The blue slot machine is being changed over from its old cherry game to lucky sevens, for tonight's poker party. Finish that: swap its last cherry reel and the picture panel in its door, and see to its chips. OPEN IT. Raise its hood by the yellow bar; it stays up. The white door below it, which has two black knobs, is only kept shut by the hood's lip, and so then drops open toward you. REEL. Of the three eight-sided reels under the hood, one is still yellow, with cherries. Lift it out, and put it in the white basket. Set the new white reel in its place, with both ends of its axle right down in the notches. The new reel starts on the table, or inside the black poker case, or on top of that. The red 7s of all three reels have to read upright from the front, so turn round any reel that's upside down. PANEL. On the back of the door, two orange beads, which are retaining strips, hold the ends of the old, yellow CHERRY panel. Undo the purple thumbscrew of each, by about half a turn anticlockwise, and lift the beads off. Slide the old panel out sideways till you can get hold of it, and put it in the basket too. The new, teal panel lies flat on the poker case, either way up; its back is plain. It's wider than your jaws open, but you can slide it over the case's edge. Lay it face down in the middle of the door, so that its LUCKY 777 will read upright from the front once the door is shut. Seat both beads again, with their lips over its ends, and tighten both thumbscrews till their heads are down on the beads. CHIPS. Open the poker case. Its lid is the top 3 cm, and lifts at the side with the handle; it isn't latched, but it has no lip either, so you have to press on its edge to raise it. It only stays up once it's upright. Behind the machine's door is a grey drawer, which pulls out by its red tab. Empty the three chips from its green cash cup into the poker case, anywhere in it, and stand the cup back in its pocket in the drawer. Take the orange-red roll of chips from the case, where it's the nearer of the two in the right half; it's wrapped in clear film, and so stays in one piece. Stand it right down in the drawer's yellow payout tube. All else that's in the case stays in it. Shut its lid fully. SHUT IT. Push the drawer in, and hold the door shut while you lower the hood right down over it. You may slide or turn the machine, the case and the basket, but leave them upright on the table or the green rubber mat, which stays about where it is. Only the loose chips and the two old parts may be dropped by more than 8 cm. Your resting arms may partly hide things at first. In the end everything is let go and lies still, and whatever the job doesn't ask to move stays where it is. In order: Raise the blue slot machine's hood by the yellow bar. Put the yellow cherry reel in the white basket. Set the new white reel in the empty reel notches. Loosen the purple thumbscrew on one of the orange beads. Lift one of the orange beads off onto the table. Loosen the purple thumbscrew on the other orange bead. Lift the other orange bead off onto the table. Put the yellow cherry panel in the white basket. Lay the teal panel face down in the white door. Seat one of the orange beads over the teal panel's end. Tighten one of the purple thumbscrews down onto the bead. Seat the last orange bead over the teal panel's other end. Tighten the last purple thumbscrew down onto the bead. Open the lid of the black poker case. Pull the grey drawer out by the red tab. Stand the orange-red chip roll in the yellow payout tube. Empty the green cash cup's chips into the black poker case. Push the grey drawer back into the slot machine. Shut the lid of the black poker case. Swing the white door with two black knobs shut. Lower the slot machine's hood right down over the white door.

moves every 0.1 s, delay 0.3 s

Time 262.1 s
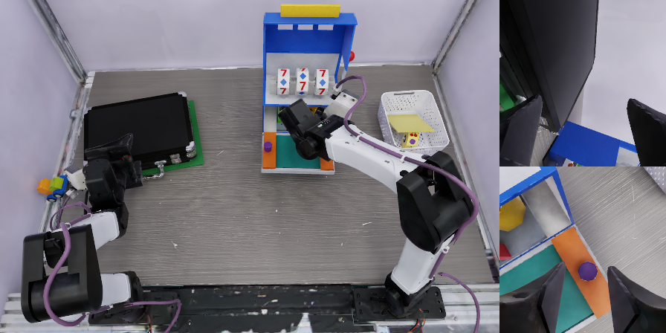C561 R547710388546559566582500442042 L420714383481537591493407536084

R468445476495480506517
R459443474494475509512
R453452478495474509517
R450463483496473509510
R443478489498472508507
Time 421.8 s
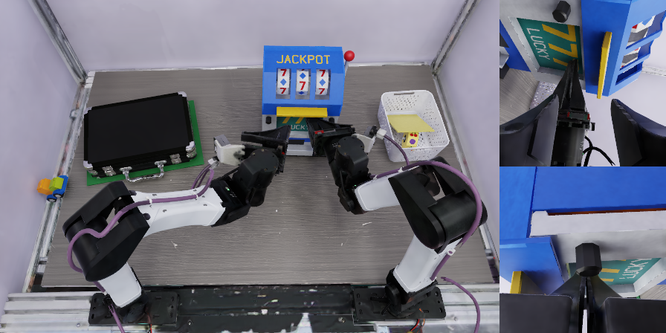C561 R535700400485510598501600490000 L516692379520525595504403525052

L500506500
L500505500
L500503500
L500502500
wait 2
R499504487499500498500 L488506493498504512500
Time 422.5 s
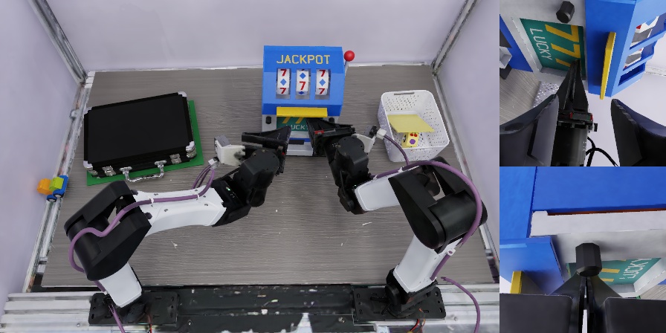C561 R535700400485510598501600490000 L516693379520526595505403525052

R498507474498500496500 L476512487497507523500
R500515461494497488507 L457511477496510534500
R499528452488491478507 L441506467496513540500
R508534452482486466511 L431505462496514544500
R518540452478484456508 L429508460495515545500
R524541452476482450514 L431516459494516547500
R529544452474482448509 L431522458492517548500
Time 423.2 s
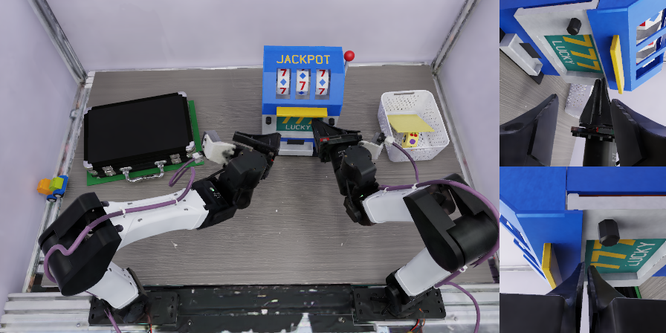C561 R539695391487508599506600493004 L506692373519532593533409524052

R529548452472481447514 L431524457491519548500
R527541453472481448509 L432523456491520546500
R526532453474478450514 L433522455491522544500
R525527451476477451509 L435521454490524543500
R525525446478471453510 L436518455490525541500
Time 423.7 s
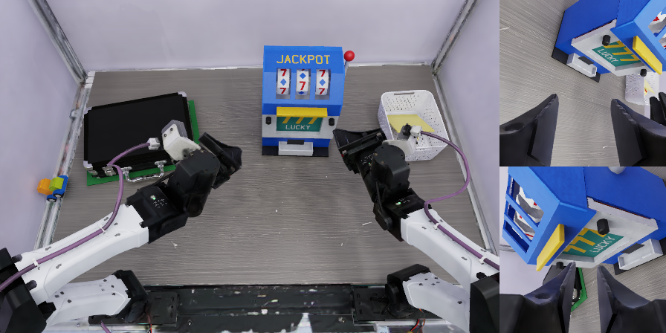C561 R550690379486523596551585487024 L481686361516540590573434516052

R523523442480466455505 L439513456491526539500
R525517438483462458500 L445505460493525533500
R525511435486458461500 L452499463495524529500
R525508438488459466500 L461499469495520523500
R523505442489460470500 L470499474496517519500
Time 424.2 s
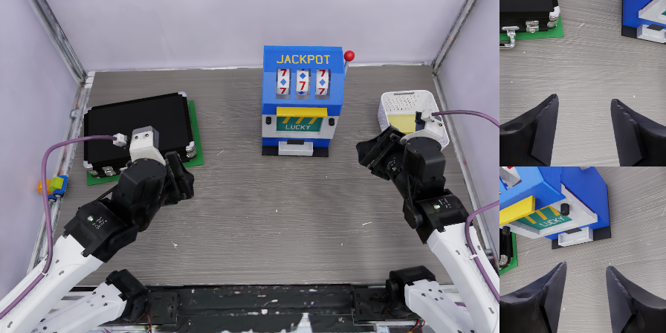C561 R562687368487539591586551491039 L458686349514551585595470502052

R516505451489465477500 L479501481496512513500
R510506459489470483500 L484498487499507507500
R503508470489477492500 L493498491500505503500
R500507478490485498500 L500498494500504500500
R491509486492487503500 L506499496500505499500
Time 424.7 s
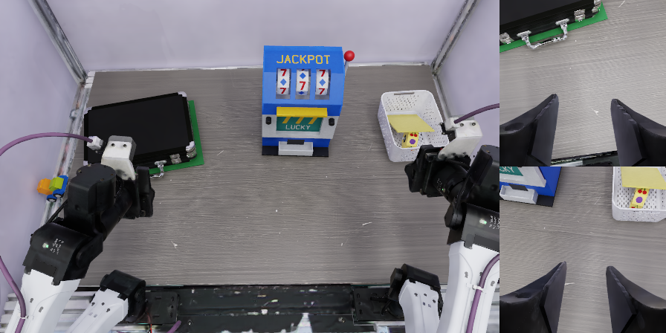C561 R584679350488550586599503512039 L438682340510557582599499489052

R484509490494488506500 L506499497500504498500
R480510493495489508500 L506499498500504497500
R480509494495491509500 L506499498500503497500
R481508495495492509500 L505498498501502497500
R482508495495492509500 L503498499
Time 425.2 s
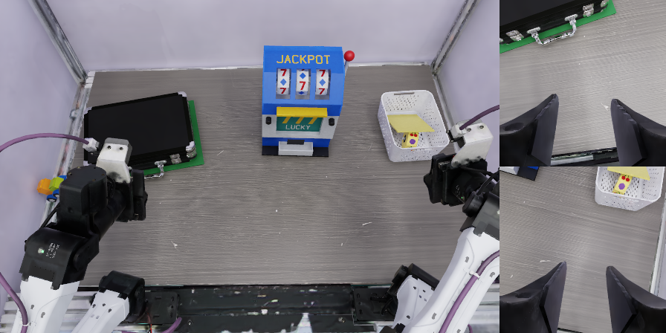C561 R590678345488555582598491520039 L435682338509558581599502487052

R483507495495493509500 L501498499
R487505496496495507500
R490503497498497505500
R494500498
R497499499
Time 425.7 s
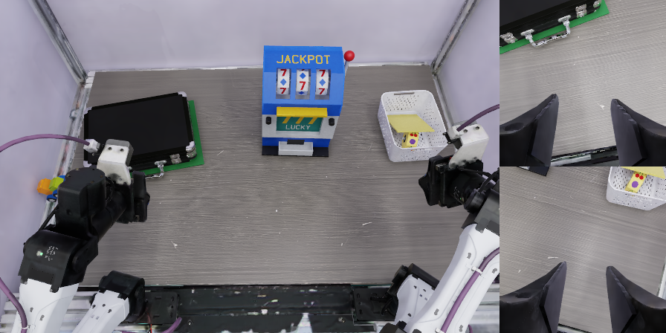C561 R587680344482557580597496525039 L437682338512557581599500485052

hold
hold
hold
hold
hold
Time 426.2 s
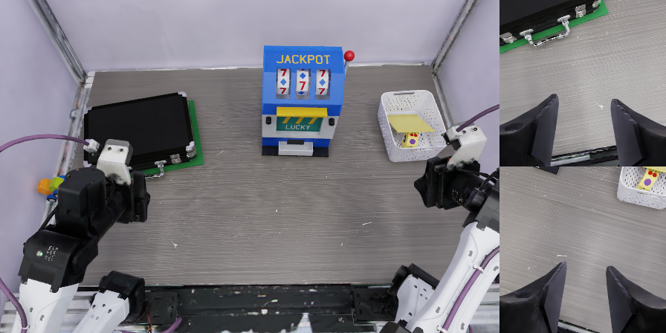C561 R585681343478558578596500527039 L437682338513557581599500485052

hold
hold
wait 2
R502500500
R502500500
R502500500
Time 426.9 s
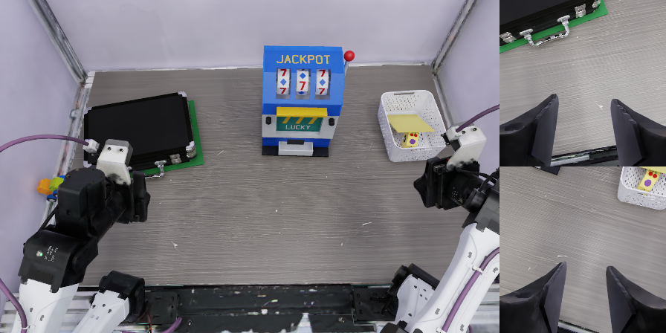C561 R585680343478558579596500527039 L437682338513557581599499485052

R502500501
R502500501
hold
hold
hold
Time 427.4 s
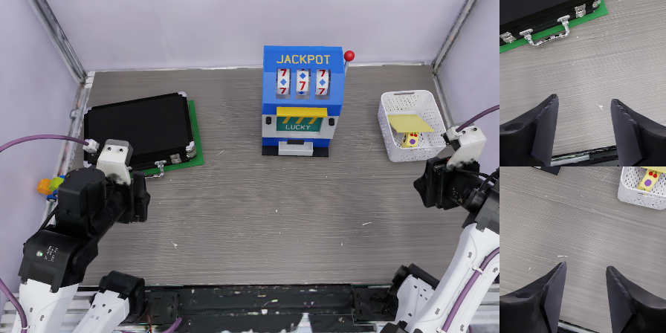C561 R585680343478558579596500527039 L437682338513557581599499485052

hold
hold
hold
hold
hold
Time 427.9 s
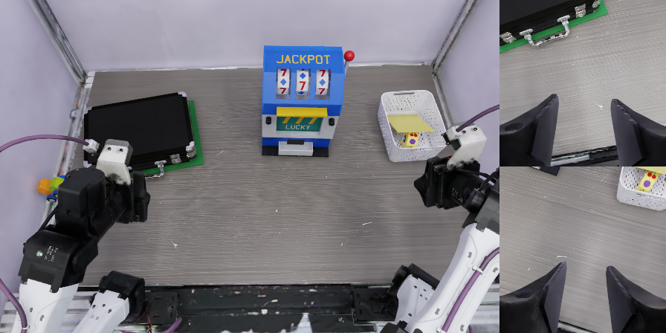C561 R585680343478557579596500527039 L437682338513557581599499485052

done
